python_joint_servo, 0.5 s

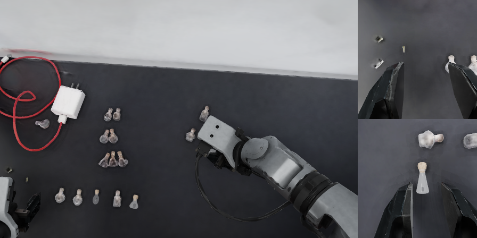R joints -55 -41 68 15 45 33 20, 295 -67 24, 21 46 -86, 90 -44 -1, 29. L joints 42 54 21 -31 -60 35 8, 161 286 68, 62 1 -79, 3 -100 1, 45. Camera 135 -12 763, 28 3 -96, 10 -100 0
right.servo_j([-0.966, -0.711, 1.193, 0.256, 0.790, 0.573, 0.348])
right.gripper.move(0.029)
left.servo_j([0.731, 0.936, 0.367, -0.538, -1.039, 0.615, 0.141])
left.gripper.move(0.045)

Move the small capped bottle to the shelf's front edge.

right.servo_j([-0.954, -0.681, 1.215, 0.322, 0.759, 0.529, 0.373])
right.gripper.move(0.028)
